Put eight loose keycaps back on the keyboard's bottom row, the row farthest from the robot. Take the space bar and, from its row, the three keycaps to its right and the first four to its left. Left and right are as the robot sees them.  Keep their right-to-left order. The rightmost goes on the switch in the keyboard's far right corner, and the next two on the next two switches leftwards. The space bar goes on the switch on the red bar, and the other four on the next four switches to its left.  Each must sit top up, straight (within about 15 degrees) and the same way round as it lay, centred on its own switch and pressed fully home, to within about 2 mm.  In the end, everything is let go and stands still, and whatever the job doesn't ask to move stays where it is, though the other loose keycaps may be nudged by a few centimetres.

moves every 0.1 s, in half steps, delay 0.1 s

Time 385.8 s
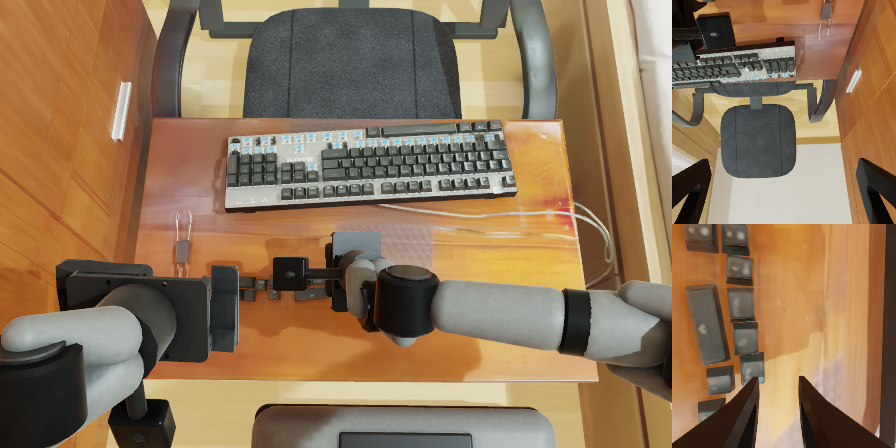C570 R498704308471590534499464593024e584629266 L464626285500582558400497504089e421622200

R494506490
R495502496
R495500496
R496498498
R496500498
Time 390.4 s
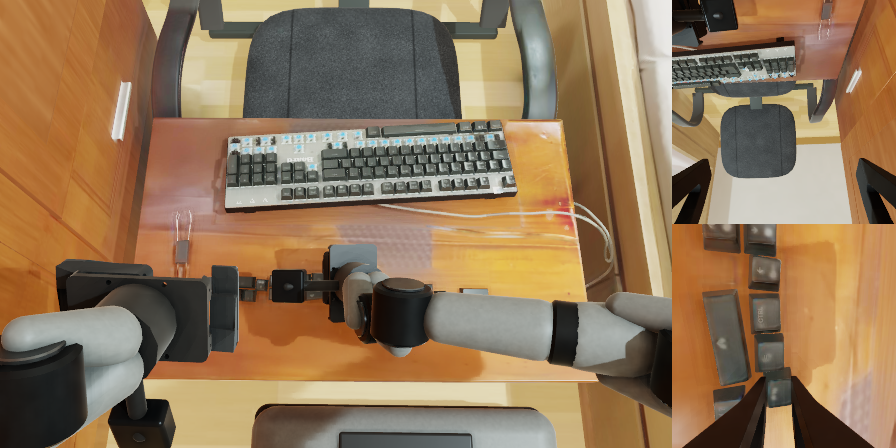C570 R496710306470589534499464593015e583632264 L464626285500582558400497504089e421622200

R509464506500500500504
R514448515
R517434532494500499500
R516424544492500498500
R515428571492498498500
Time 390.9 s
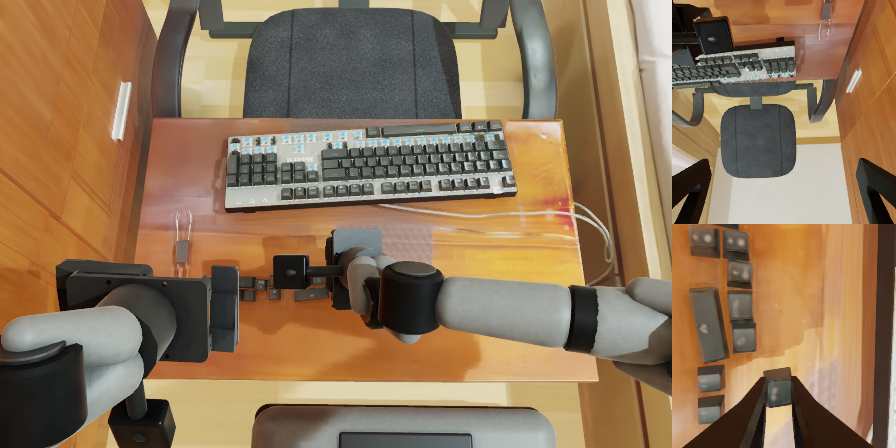C570 R498700310469589533498465594015e585626267 L464626285500582558400497504089e421622200

R515444582490498499500
R520474598490498499500
R519492601492498498500
R514500599493496500500
R510498600491496501500
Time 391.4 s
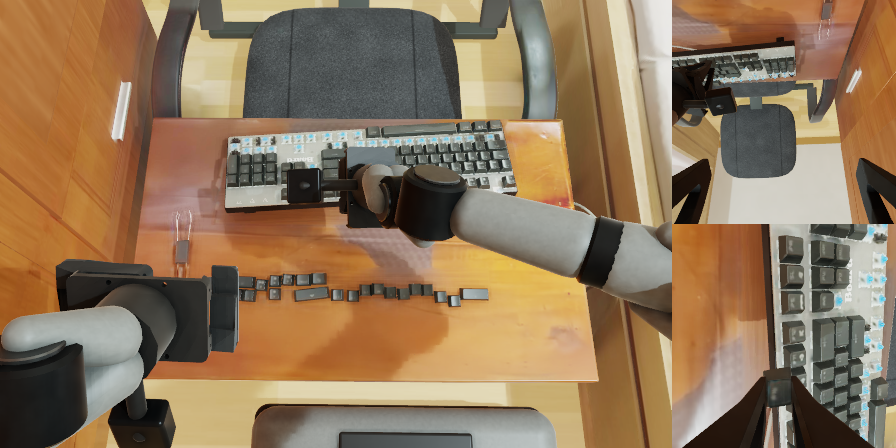C570 R502692332469592525495472596015e581614272 L464626285500582558400497504089e421622200

R511498601493496500500
R507498599493496500500
R500502580491496501500
R496506566493498500500
R487518536
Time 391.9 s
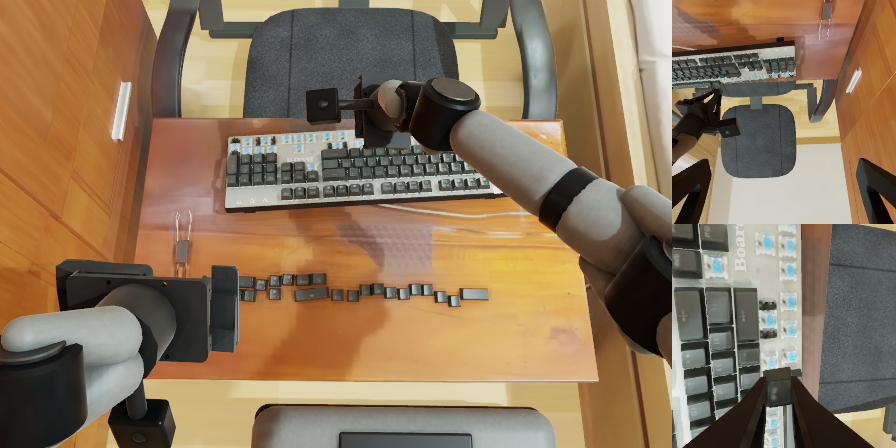C570 R507692358470593520494477597015e566613276 L464626285500582558400497504089e421622200

R480530510
R478530495495496503500
R484522493
R492516495
R495512496
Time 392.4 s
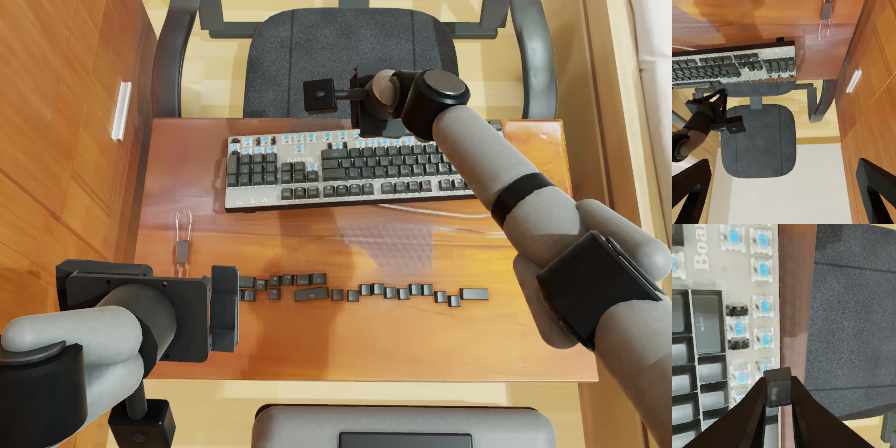C570 R506698363470594519493478597015e553614277 L464626285500582558400497504089e421622200

R489502497
R490494499
R493494500
R496494500
R496494500
R496494500
R496494500
R494494499
R494494499
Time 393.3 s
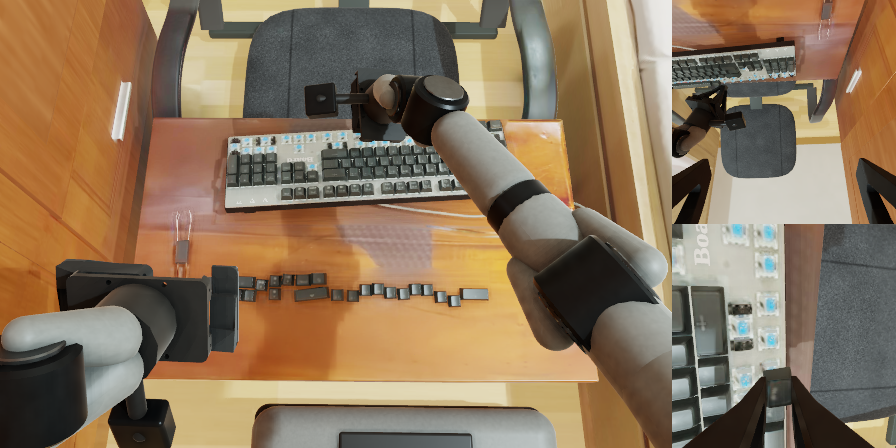C570 R506700362470594518493479597015e553616276 L464626285500582558400497504089e421622200

R496496500
R498496501
R498494501
R498496501
hold
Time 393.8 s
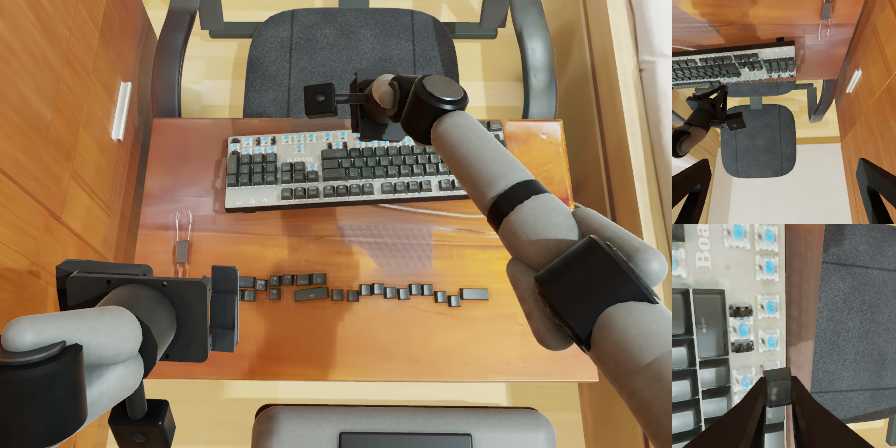C570 R506699362470594518492479598015e553616276 L464626285500582558400497504089e421622200

R498496501
R497496499
R497496499
hold
R498502501
R498508501
R497512499
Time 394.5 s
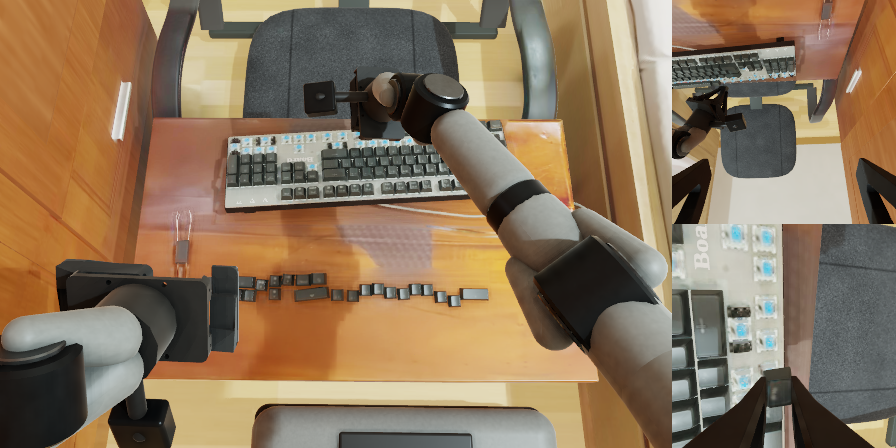C570 R506699363470594518493479597015e553617276 L464626285500582558400497504089e421622200

R494514494
R495512496
R496510498
R499514494
R499518491
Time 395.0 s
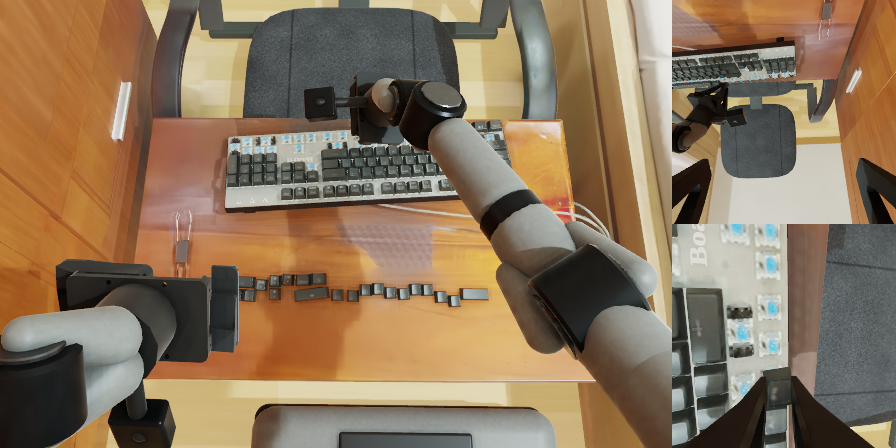C570 R506702362469594518493479598015e553621276 L464626285500582558400497504089e421622200

R500522493
R501526490
R500522488
R500512493
R500510493
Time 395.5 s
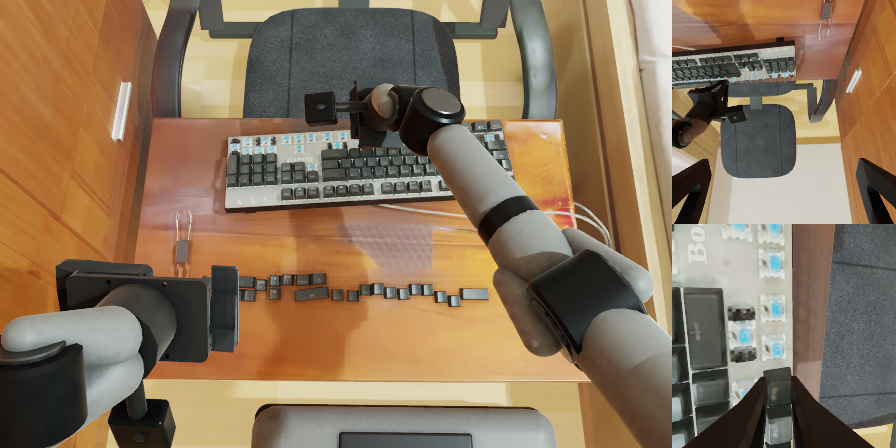C570 R506704362469593518493478597015e553622275 L464626285500582558400497504089e421622200

R500510493
R500510493
R499510494
R499510494
R498510492
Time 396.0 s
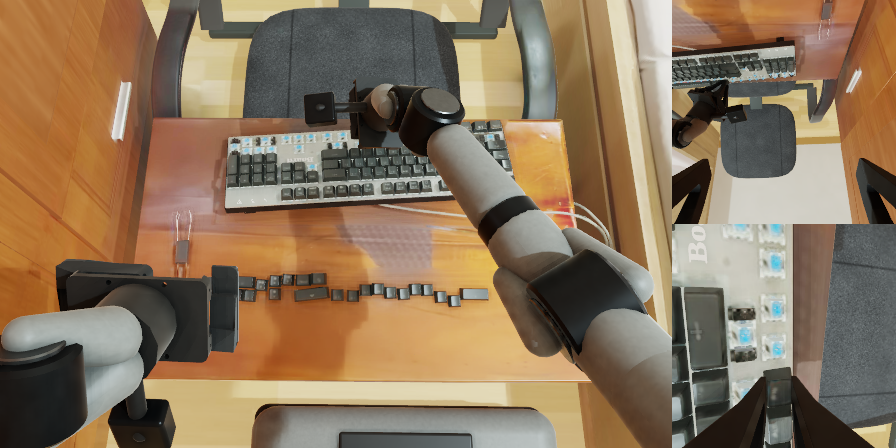C570 R506704362469593519492478597015e553622275 L464626285500582558400497504089e421622200

R498510492
R499510494
R499502498498500501514
R499496503498500501509
R501488502497500499505
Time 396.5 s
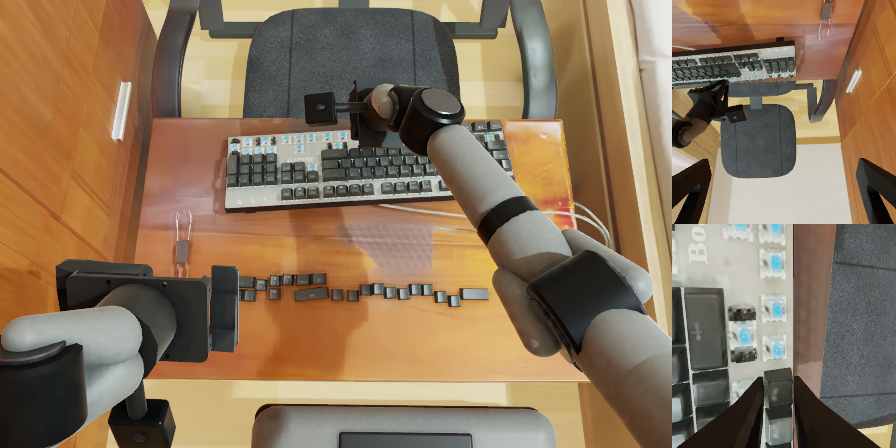C570 R506704362469593518492479597021e553622275 L464626285500582558400497504089e421622200

R498480501
R498458501501502502500
R506442501
R513450476508508498500
R511462446514510496500e620506490
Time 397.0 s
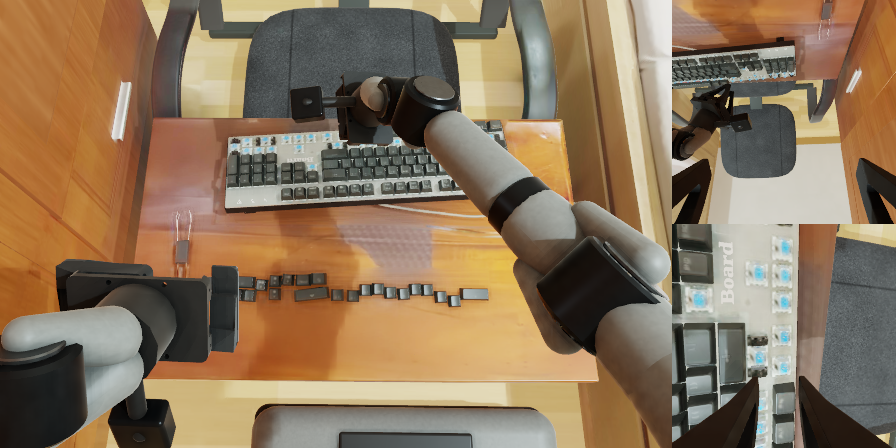C570 R501696359467593517491479597024e556616276 L464626285500582558400497504089e421622200

R497480411512508500500e622526481
R497496396511508503500e599528477
R501510394507508500500
R500504408509508499500
R490498407512508500500
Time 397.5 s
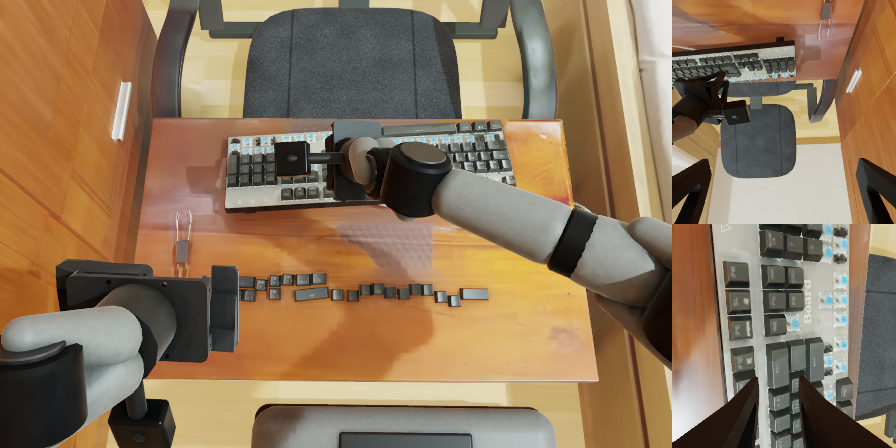C570 R497691337468590529496468595024e577619272 L464626285500582558400497504089e421622200

R484498402511506503500
R485522403508506502500
R490542410508506502500
R491558428504504500500
R494558448
